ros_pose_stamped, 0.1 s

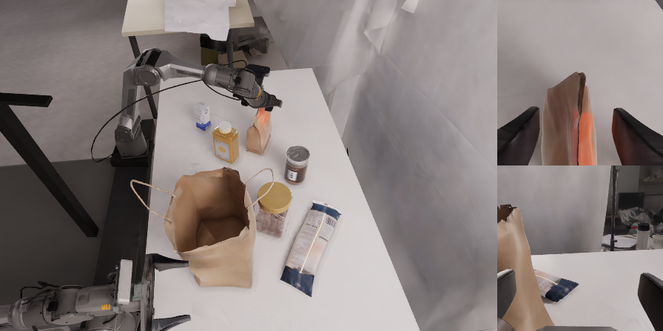R 186 -306 218, 100 -1 -4, -1 -100 -9, 100. L 459 304 167, 35 48 -81, 85 -52 6, 55. Camera 289 -554 902, 9 63 -77, 99 -14 0
right_pose: {position: {x: 0.1859, y: -0.3063, z: 0.2182}, orientation: {x: -0.721, y: 0.037, z: -0.691, w: 0.028}}
right_gripper: {position: 0.0998}
left_pose: {position: {x: 0.4587, y: 0.3040, z: 0.1668}, orientation: {x: -0.825, y: -0.471, z: -0.284, w: 0.127}}
left_gripper: {position: 0.0554}

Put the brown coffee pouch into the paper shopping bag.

left_pose: {position: {x: 0.4589, y: 0.3049, z: 0.1640}, orientation: {x: -0.827, y: -0.469, z: -0.282, w: 0.128}}
left_gripper: {position: 0.0547}
